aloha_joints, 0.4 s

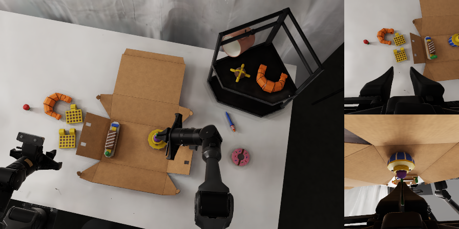R joints 12 116 -74 61 62 61, 367 -67 84, -2 77 -64, -100 -3 -1, 6. L joints -1 52 -35 -5 46 6, 223 282 162, 50 -3 -86, -7 -100 0, 43. Camera 122 -165 1272, 27 6 -96, 21 -98 0
[-0.023, 0.906, -0.608, -0.092, 0.805, 0.104, 0.44, 0.206, 2.026, -1.297, 1.065, 1.090, 1.067, 0.06]

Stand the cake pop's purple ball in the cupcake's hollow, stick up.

[-0.023, 0.906, -0.608, -0.092, 0.805, 0.104, 0.43, 0.203, 2.030, -1.294, 1.068, 1.084, 1.057, 0.37]
